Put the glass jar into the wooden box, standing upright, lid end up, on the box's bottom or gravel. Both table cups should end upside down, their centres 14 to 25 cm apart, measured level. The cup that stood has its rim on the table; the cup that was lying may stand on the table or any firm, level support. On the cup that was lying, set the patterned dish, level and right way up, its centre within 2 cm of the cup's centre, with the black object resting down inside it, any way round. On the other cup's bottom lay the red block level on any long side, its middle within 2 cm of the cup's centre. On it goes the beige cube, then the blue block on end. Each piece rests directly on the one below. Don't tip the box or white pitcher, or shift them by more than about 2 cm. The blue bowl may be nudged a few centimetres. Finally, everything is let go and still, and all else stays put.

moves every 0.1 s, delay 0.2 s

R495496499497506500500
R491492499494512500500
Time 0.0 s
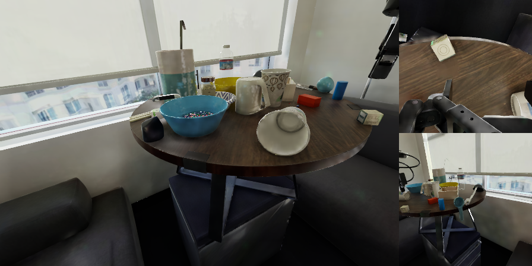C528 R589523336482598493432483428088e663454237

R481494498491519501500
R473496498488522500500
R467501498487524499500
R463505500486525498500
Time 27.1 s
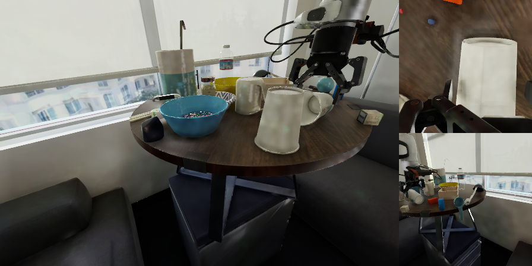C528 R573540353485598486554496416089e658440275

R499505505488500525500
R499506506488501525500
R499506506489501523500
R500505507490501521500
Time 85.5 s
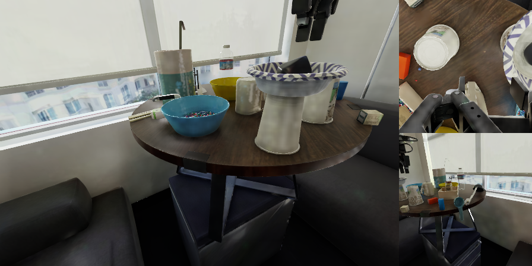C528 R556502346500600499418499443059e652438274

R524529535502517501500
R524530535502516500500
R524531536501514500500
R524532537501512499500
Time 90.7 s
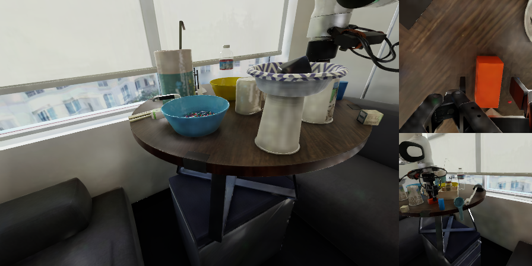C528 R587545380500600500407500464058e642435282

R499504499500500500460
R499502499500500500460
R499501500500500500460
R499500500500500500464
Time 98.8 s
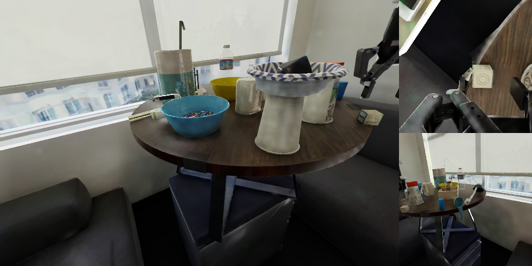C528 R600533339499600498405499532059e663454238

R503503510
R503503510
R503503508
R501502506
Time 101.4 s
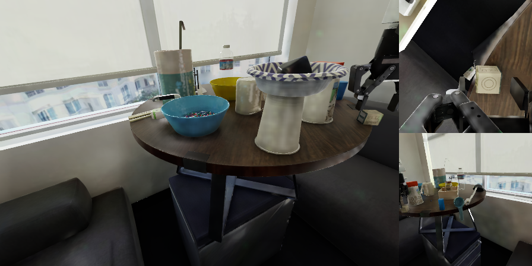C528 R602542341500600499405501530059e663452240

R500511503
R501509503
R501508503
R501508503
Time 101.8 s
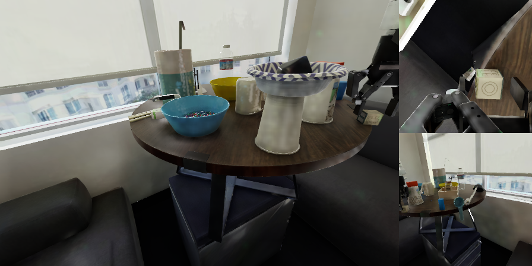C528 R601544341500600499405501530059e662452241

R500508503501500501460
R500508503501500501460
R501507502500500500460
R502505501500500500460
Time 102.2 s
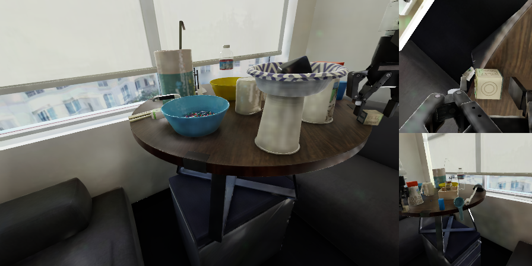C528 R601545341500600500405500530051e662451241

R502503501500500500464e502500502
R502502501500500500468e503501501
R502492501500500500468
R501481500500500500468
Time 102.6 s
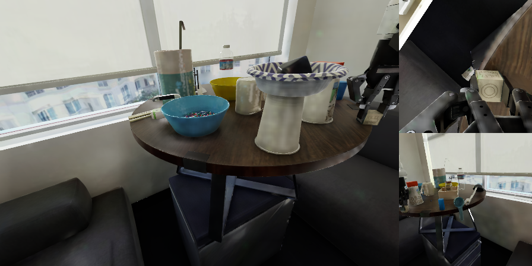C528 R601546342500600500405500530032e662451242

R500467499
R499454499
R497445497
R494442496
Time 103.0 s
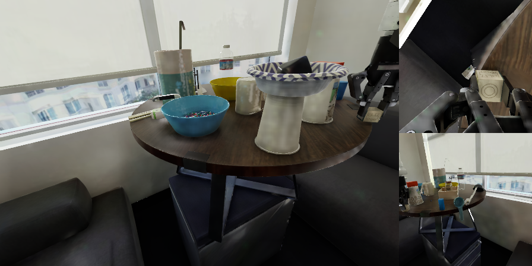C528 R602543343500600500405500531032e663451241

R489442494
R486442493
R483444493497499501490
R480444494497499501490
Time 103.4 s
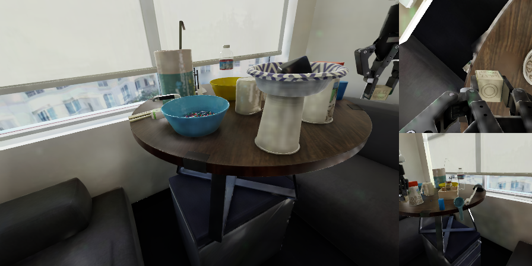C528 R602528345500600503405500531032e664453241

R475447496496499500490
R471450498496499500490
R464456501495500499490
R459461503495500499490
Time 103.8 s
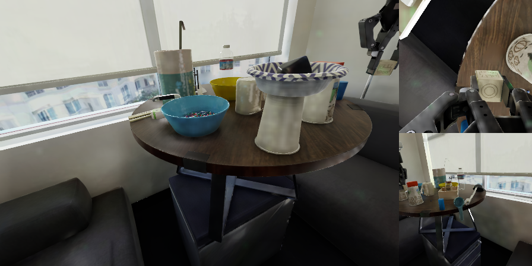C528 R599516346499600504405498530032e663451242

R454469506495500499490
R451475507495500499490
R451482507495500499490
R454486506495500499490
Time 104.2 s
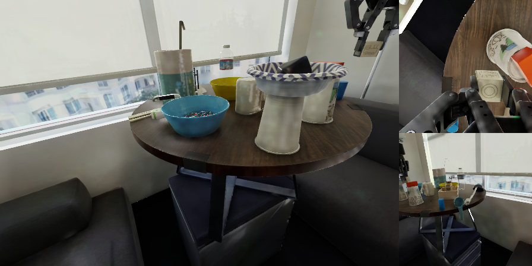C528 R591507350499600504405498530032e659446249

R458489504496501500490
R467490501497501501490
R474495497497500502490
R479498494
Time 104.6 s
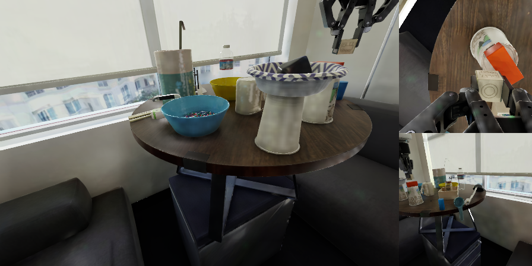C528 R581506355502600502405501530032e653440257

R481501492
R482501491
R483501490
R485502489
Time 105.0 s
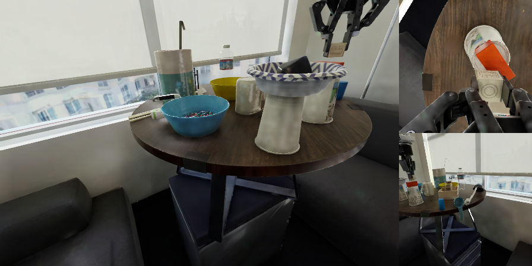C528 R579507357502600501405502530032e650439260

R486503488
R487505487
R487503487
R488501487
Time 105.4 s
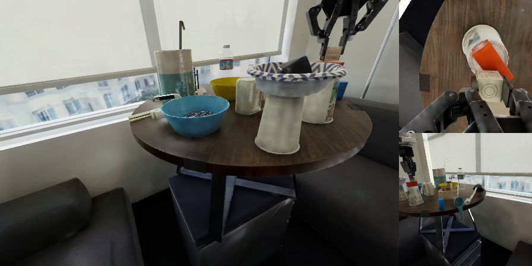C528 R578509357502600501404502530032e649438261

R488501487
R488501487
R488501487
R490501487
R493501489
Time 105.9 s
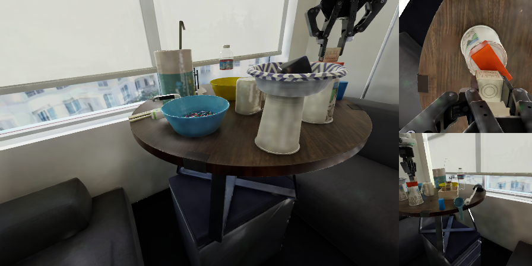C528 R577510357501600501404501530032e649438261

R495501491
R496501491
R496501492
R497501492
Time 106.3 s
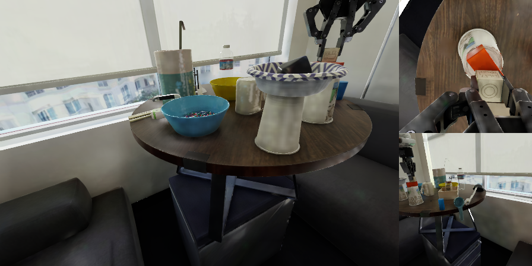C528 R575510356500600500404500530032e649438261

R498501493
R499501494
R500501496
R501501497
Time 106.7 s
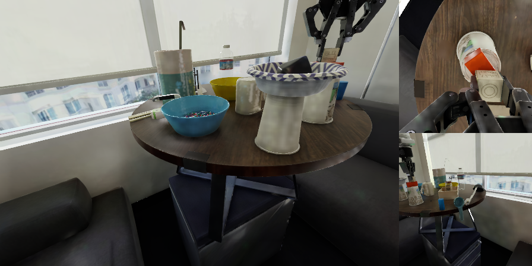C528 R574510355500600500404500530032e649438261

R501501498
R501501498
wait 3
R501500499500500499527
R501500499500500499527
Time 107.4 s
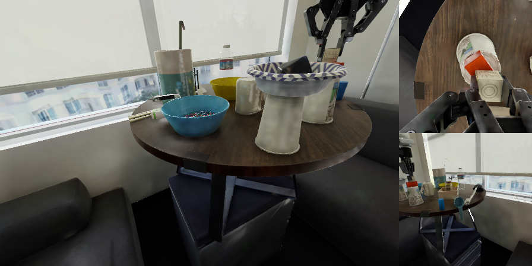C528 R574510354499600500404499530032e650439261

R501489499500500499527
R500474502501500500518
R502464515502500500509
R505460526
